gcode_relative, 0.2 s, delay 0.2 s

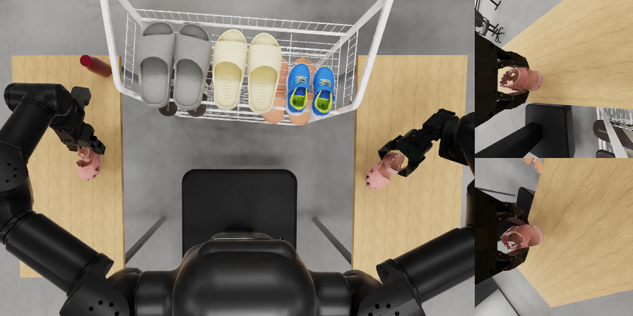R 211 -492 1, -51 12 -85, -69 -65 32, 55. L 251 507 -2, -41 14 -90, -12 -99 -10, 55. Camera 301 7 1109, -6 1 -100, 1 -100 -1

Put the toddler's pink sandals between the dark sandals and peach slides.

T1 G91 G1 X-0.6 Y-1.5 Z1.2 A-0.2 B0.1 C0.3 S40.4
T2 G91 G1 X1.0 Y1.0 Z0.3 A-2.5 B-0.8 C-7.7 S40.0
